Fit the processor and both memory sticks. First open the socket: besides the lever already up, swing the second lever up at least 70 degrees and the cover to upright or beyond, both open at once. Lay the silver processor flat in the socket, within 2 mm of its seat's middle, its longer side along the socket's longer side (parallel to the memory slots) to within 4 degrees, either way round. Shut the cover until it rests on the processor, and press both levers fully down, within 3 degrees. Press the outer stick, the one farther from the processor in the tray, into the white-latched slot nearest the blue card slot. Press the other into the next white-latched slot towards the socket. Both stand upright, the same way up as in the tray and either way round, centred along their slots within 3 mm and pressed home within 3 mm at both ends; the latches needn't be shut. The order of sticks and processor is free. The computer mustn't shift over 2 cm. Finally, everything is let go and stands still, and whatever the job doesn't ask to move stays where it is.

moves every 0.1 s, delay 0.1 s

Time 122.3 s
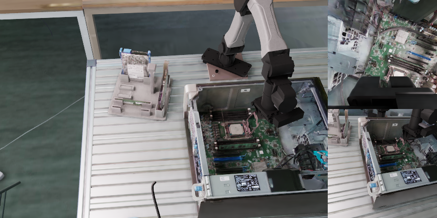C553 R578757432507599484409500459000

R475492493498497499500
R477493492497496499500
R477496492497496499500
R478499493498496499500
R479504494498496498500
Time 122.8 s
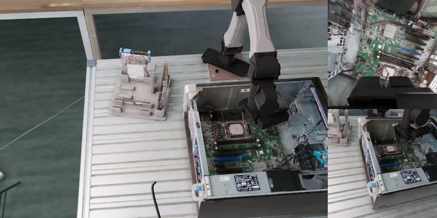C553 R567757431506599485408499461000

R480509495498495498500
R482515497499495498500
R484519501501495499500
R488520502502496498500
R491518502501496498500
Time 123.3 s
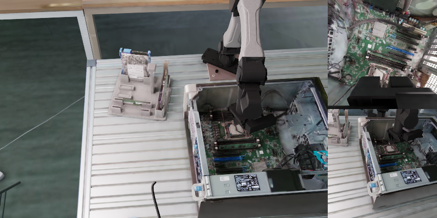C553 R558762428506598482408498460000

R495513501501496498500
R497510502501496498500
R498509501500497498500
R498509501500497498500
R498510502500498498500
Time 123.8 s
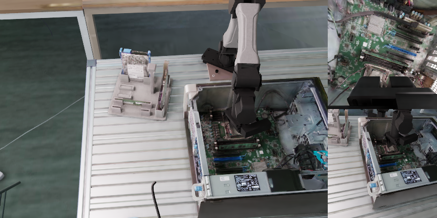C553 R556767428506598483409499459000

R499508502501498498500
R500507502501498498500
R500506501500497498500
R500506501500497498500
R500507502500498498500
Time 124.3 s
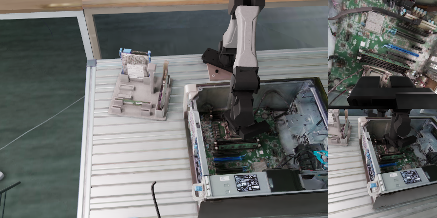C553 R556770428506598483409499459000

R500505501
R500503502
R500502502
R500502502
R500502502
R500502502
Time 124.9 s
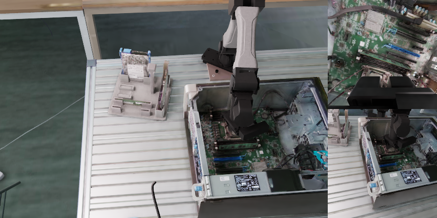C553 R556771428507598483409499459000

R500502502
R501502502
R500502502
R500502502
R500502502
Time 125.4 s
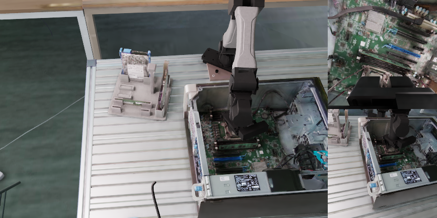C553 R556771428508598482409500458000

R501502502
R501502502
R500503502
R500505502502499500500
R500505502
R500505501
R500505501
R500504501
R500505501
R500504501
R500505502
R500504501
R500504501
R500505501
R500505501
R500504501
R500504501
R504484502
R507463503503500501500
R521449499503500502500
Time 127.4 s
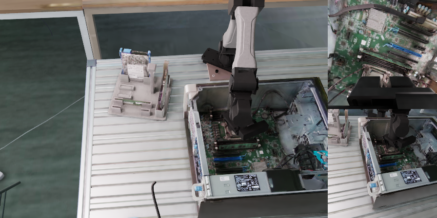C553 R556770431509599488410503457000

R534440484496500504500
R545440482495501505500
R548443487497503505500
R543453482496505504500
R537467477496506503500
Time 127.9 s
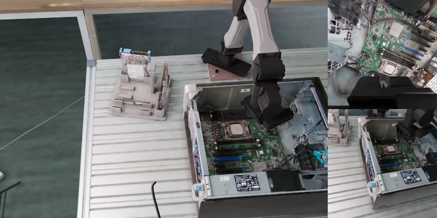C553 R570751432507600495412503453000

R528479479497506503500
R521490481497505503500
R516496481496505502500
R513498482496504502500
R511496485496503501500
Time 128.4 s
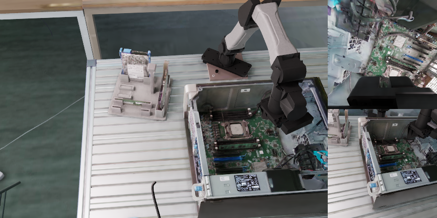C553 R580749425505600496411502455000

R507496488495503501500
R505495490495502501500
R503497491495502501500
R502500494496502501500
R501502496497502502500
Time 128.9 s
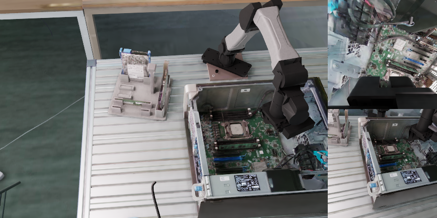C553 R581751423505600494410501456000

R499503499499502502500
R500500498498502502500
R500498497498502502500
R500496498498502502500
R500495498498502501500
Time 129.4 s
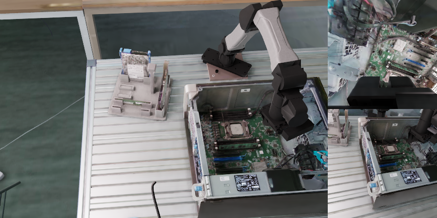C553 R581753422504600493410501456000

R501496498498502501500
R502496498498502501500
R501496498
R500496498
R501496498
R502496498
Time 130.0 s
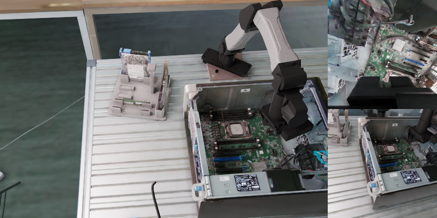C553 R581753422503600493410500457000

R502496498
R502496498
R502496498
R490493498
R478491498499499498500
R468492496
R460493495498498498500
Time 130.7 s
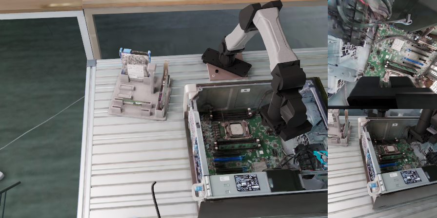C553 R578753422503600493409499458000

R460498496498497499500
R463503498498496498500
R466510500499496498500
R468516503501496498500
R472522504501496498500
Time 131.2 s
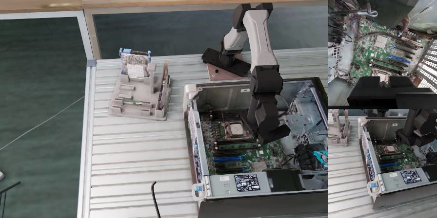C553 R563755418502599490409498460000

R477525504501496498500
R484521507503496498500
R489521507503496498500
R492522506503497498500
R493522508504498498500
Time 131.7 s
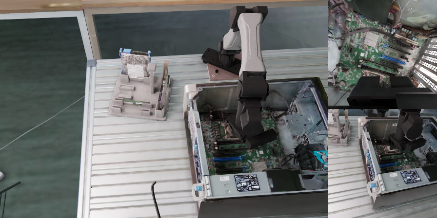C553 R556761417503599487409497458000

R494522508505498498500
R494522508505498498500
R495523508505498498500
R495523509505499498500
R496522509505499498500
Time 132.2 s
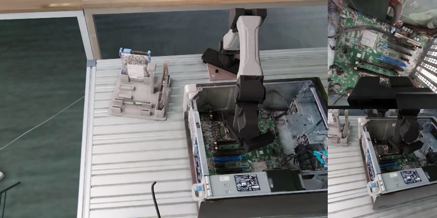C553 R554765416502599487410496457000

R496522510505499497500
R496521510505499497500
R496518510506499498500
R497515509505498498500
R498514509505498498500
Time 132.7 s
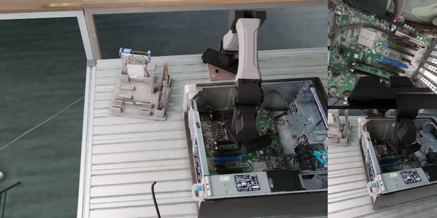C553 R554768417503599487409497458000

R498513509505498498500
R498513509505499498500
R498511507504499498500
R498507505
R499502502
